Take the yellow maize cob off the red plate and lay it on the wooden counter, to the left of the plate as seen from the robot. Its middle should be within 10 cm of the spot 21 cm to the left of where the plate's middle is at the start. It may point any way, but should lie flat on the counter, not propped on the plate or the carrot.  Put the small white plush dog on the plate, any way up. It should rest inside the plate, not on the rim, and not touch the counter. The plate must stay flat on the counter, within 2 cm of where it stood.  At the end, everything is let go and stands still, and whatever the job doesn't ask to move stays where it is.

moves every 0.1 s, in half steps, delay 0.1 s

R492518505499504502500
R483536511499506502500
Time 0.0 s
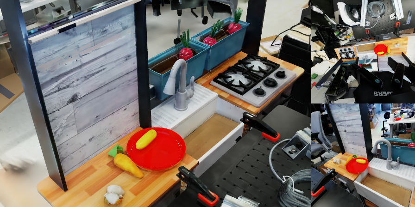C538 R555555414508597522418519446087e628497310

R471560519499512504500
R463578524498516506500
R458588527498520506500
R455592528499524508500
R456592530499526508500
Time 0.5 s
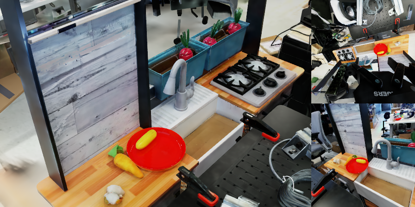C538 R549568418507598521414516452087e624494314

R458590531499526508500
R469566525498520506500
R469566525498522506500
R466568528499524508500
R461578530499528508500
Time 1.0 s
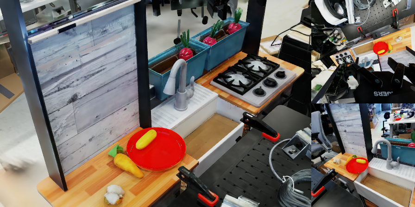C538 R542584422506598518407512465087e615488323

R470564523500522506500
R467568524497524507494
R464572527499526508494
R461580530498530510495
R469566525499524508500
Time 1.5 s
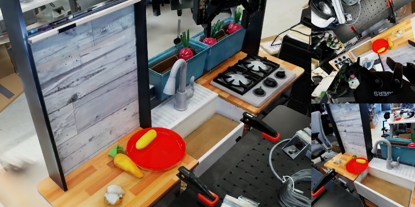C538 R536597426504599517403508478081e606485333

R467570524497524507500
R464572527497528507500
R458578531498530510500
R464562527499524508500
R463564531497526507494
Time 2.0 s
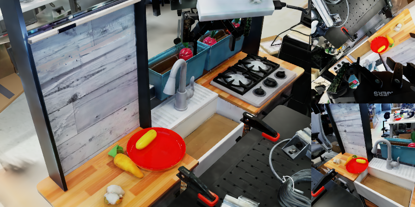C538 R531609428502599515400503491081e598484344

R460568536497528507494
R455576539499530508495
R463562535500524506500
R461568534498524506500
R460570538499526508500
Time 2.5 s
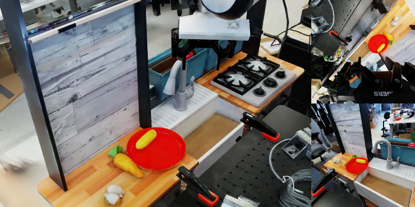C538 R526622432499599512400499506075e590486357

R455578540499528508500
R463564535500522506500
R460570536498524506493
R459572540499526508493
R458580544499528508495
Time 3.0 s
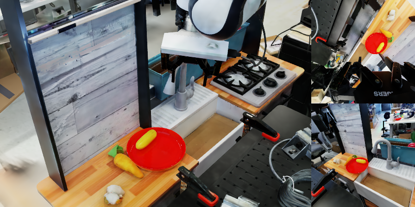C538 R519636436496599511403494522067e581491372

R466566538500522506500
R462572537500522506500
R458574537500524506500
R452582537499526508500
R460566532500520506500
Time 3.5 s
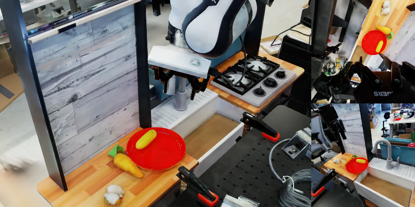C538 R514647440494599510407491535068e575498383

R459570534500520506494
R458574537502520505494
R455582540502522507495
R461566534502518505500
R461572534500518504500
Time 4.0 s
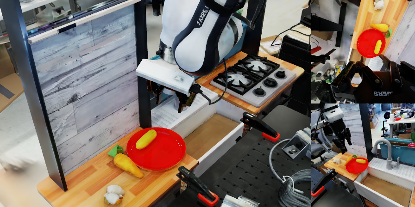C538 R508661444491599509412488545062e567508391

R458574537500520504500
R453582540502522507500
R459566534502518505500
R459570534502514505500
R461568534501512503500
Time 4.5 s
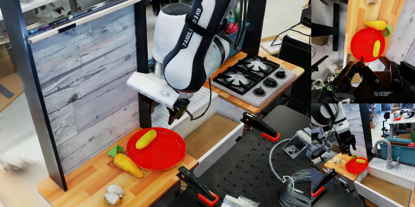C538 R503673447490599509416486553062e559519398

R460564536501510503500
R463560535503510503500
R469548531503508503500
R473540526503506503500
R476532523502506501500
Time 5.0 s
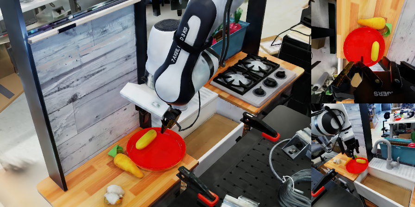C538 R498684451489599509418486556062e555530402

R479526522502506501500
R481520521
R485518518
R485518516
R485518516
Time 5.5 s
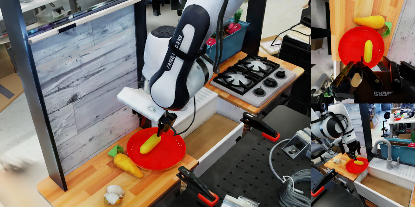C538 R496688452489599509419485556062e553534403

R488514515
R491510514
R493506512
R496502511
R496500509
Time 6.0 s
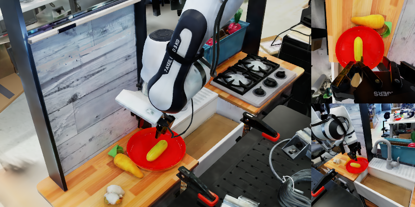C538 R495690453488599509419485556062e552536403

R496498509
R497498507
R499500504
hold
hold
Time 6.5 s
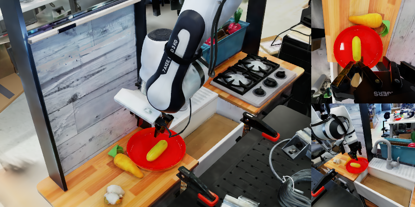C538 R494690454489599511420484558062e551537403

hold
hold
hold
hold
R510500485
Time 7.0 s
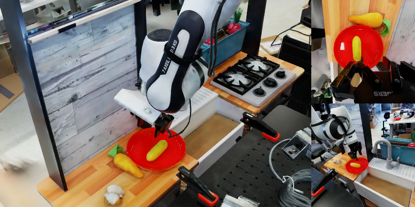C538 R494690454489599510420485558062e551537403

R522502470499498497500
R536514452495498496500
R543520439496496494500
R543520439495496496500
R532510456
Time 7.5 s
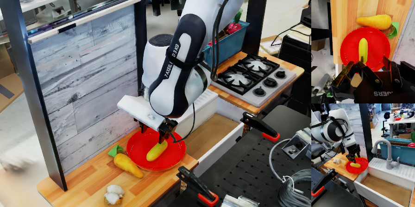C538 R499694448493600507419490557062e551537402

R519514473
R509518486
R505522493
R500524494
R497524497
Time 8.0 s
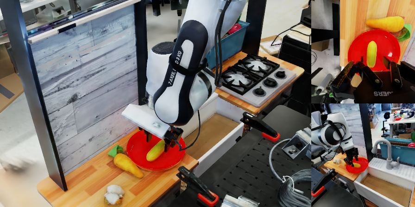C538 R502698444494600505418492557062e550538402

R494518500
R492516503
R492516505
R490518505
R490516505
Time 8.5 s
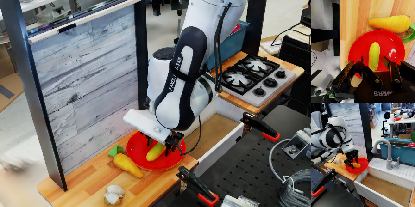C538 R502700444494600505418492557062e549541403

R490512505
R492506505
R492502503
R492500503
R492500503503500503460
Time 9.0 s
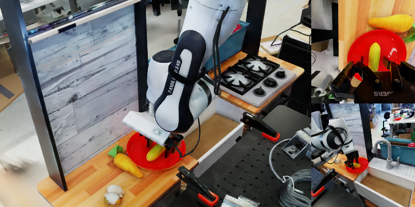C538 R502702444494600506418492557062e549542403

R496500500503500503460
R498500499501500503460
R500500500502500501460
R503500499500500500461
R503500499500500500468
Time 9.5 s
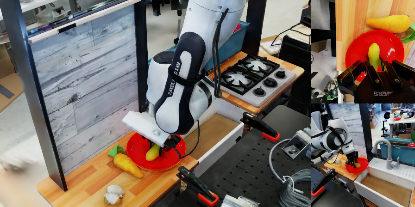C538 R501702445492599507418490557031e548543403

R503500499500500500469
R503500497500500500469
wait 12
R503480497
R504460495
R496426483499488497490
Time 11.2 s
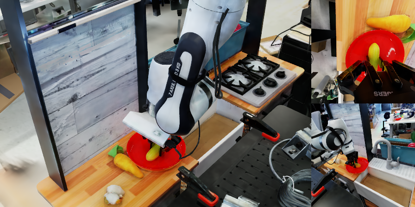C538 R502701444492599507418490557031e548540401

R485392477501474498490
R463386462501460496490
R452396447500450494490
R463424456500460494490
R460450455500458494490
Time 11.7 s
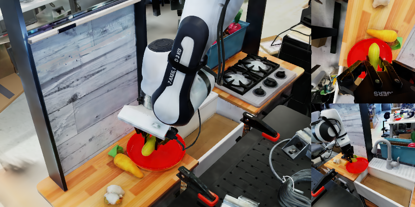C538 R495688437492599507410490542031e549532398

R457468456500452494490
R448478452500446494490
R441480454500442494490
R435480458502442494490
R430480465504442495490
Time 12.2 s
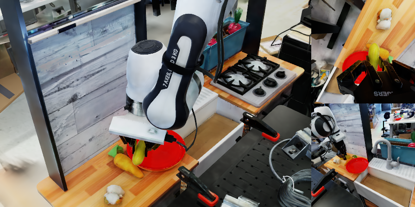C538 R486686425492600504401492511031e546529393

R429482468504442495490
R429484468505440493490
R428488470505440493490
R427492472504440495490
R423494471504442495490
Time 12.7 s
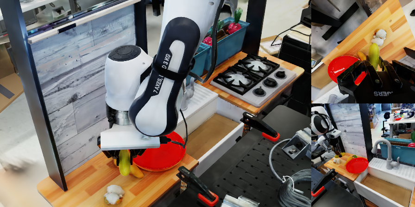C538 R477685415494600503402495480031e543530390

R423498471504442495490
R420500469504442495490
R416502468504442495490
R412510466506442496490
R408516467506442496490
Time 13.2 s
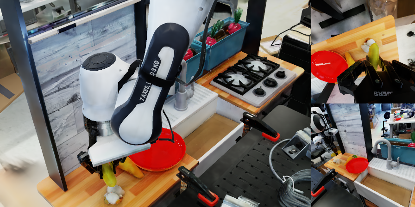C538 R466684405495600502414497448031e540533387

R427516485505456498490
R435534492505462498490
R442546501505464498490
R445554505503466497490
R451542509503474499490
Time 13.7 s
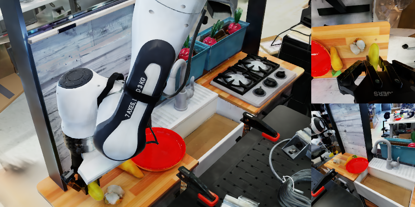C538 R458690397497600503429500429031e535539385

R458538516502482501490
R464534522504488501490
R467530524504492501490
R470526523504494501490
R470522523504494501490
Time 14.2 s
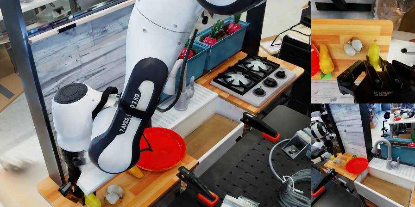C538 R455698396497600502433499426031e533547385

R472516523504494501490
R471514525504494501490
R473514526506494502490
R475514527506494502490
R475512525506494502490
